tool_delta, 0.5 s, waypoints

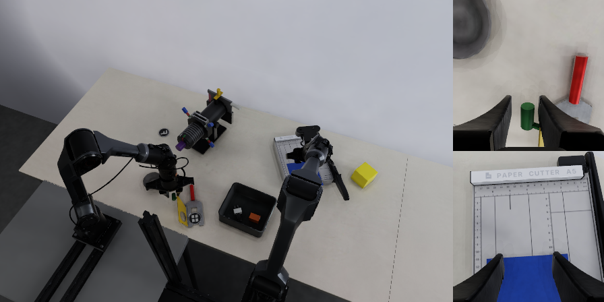R 290 1064 725, -6 89 46, 99 1 11, 51. L -193 1102 590, 0 100 1, 99 0 14, 28. Camera 1154, 0 82 58, 100 0 0

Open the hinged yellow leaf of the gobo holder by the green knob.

R500500500500500500499 L486512436496502531501
